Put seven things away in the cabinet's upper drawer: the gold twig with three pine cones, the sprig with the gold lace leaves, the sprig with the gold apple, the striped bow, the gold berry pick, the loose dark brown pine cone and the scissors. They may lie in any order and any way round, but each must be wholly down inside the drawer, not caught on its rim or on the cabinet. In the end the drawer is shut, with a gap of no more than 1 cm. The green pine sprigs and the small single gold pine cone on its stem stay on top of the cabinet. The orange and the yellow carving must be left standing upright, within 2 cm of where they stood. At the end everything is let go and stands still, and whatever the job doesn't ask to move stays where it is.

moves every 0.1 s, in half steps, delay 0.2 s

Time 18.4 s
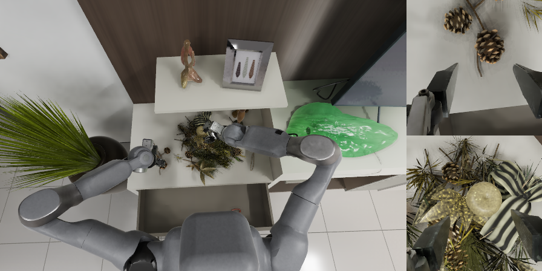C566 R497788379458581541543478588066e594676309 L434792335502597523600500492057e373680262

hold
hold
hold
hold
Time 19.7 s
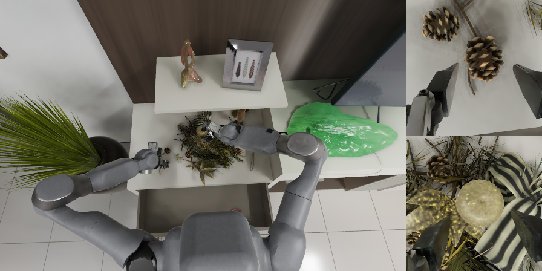C566 R495800386458581541543478587066e588684314 L437806337503597523600499491057e378680273

R485522511e490526508 L499528506
R491514504e497520504 L499516504
R494504501500498502460 L499506504500502500460
R498500502500498502460 L500502502500502500460e505492503
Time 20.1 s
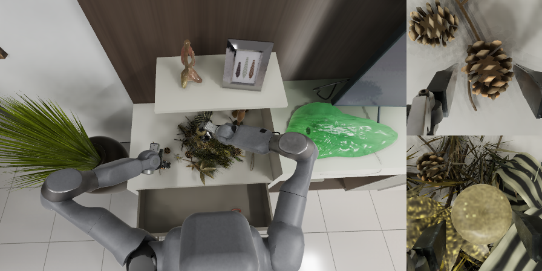C566 R492807389458581541543478587066e583690317 L437815339503597523600499491057e381683278

R498500500500500502460 L498500500500500500460e504492503
R498500500500500500460 L498500500500500500464
R498500500500500500460 L498500500500500500464
R498500500500500500460 L498500500500500500464
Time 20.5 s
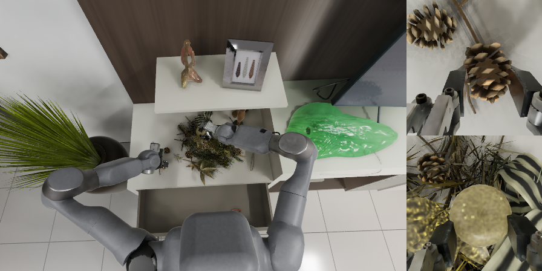C566 R491808389458581541542478588048e583691317 L437815339503597523600499491037e381683279

R500486502 L498486500
R500470502 L500472500
R497440504 L504446493
R497418505 L504426482
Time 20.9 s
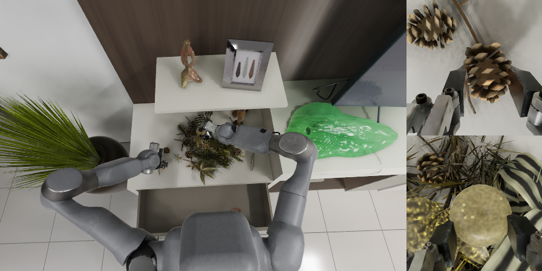C566 R491807389458581540543478588048e584690317 L437814339503597523600499491037e381682278

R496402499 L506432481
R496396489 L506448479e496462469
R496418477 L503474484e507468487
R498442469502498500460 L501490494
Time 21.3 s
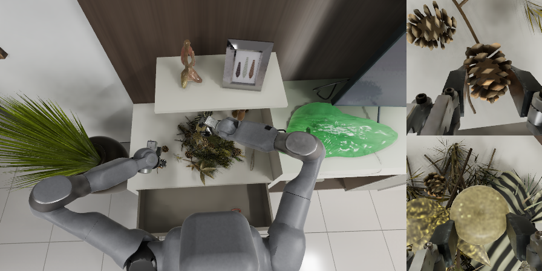C566 R492792389458582540543479588047e586682314 L437801336503597523600499491037e378677271

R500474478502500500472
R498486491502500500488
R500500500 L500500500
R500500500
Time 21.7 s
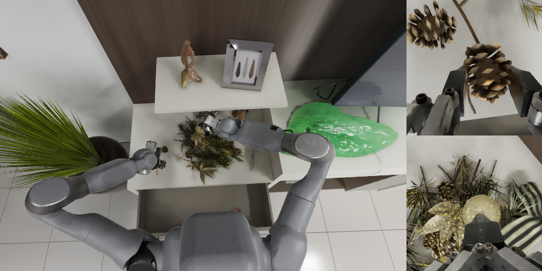C566 R492783384458581541543478588001e590676311 L437799335503597523600499491037e379673269

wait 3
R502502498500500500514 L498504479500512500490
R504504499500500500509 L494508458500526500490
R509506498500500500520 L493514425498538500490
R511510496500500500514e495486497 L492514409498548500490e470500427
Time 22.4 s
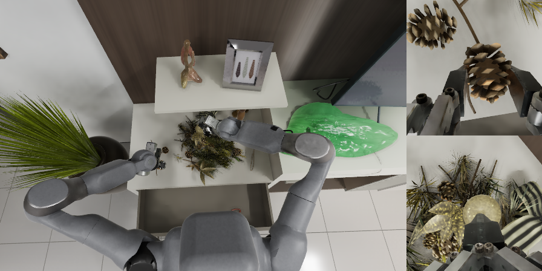C566 R492783384458581541543478588004e590676311 L436800333504597523599500484036e377674266

R511512496500500500525e492484498 L493516394497550495490e469502410
R513508498500498498518 L487514389497548495490
R511506498500498500526 L488514377496548491490
R511506498500500500518 L492512368496550487490e500464396
